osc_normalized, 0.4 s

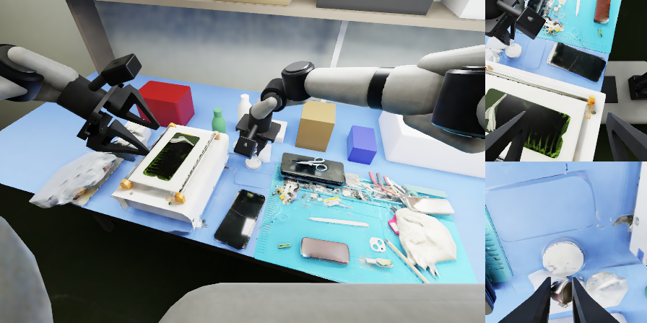R 555 25 56, 5 6 -100, 39 92 8, 18. L 402 232 233, 1 -70 -71, -100 0 -1, 70. Base. Camera 65 60 511, 70 0 -71, 0 -100 0

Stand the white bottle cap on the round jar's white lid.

[0.004, 0.018, -0.055, 0.423, -0.009, -0.007, 0.67, 0.000, 0.000, 0.000, 0.000, 0.000, 0.000, -0.57, 0.000, 0.000, 0.002]
